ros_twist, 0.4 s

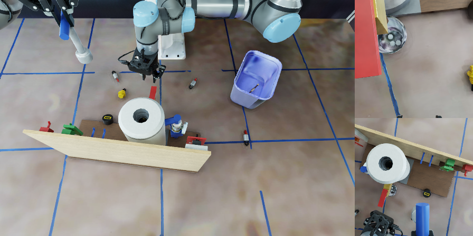R 489 -180 536, 2 1 -100, 15 -99 -1, 17. L 330 -48 117, 6 -6 -100, -31 -95 4, 44. Camera 849 21 817, -42 6 -91, 5 100 4

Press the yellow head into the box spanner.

right_twist: {linear: {x: 0.000, y: 0.000, z: 0.000}, angular: {x: 0.00, y: 0.00, z: 0.00}}
right_gripper: {position: 0.000}
left_twist: {linear: {x: -0.037, y: -0.178, z: -0.021}, angular: {x: 0.09, y: 0.10, z: 0.17}}
left_gripper: {position: 0.044}
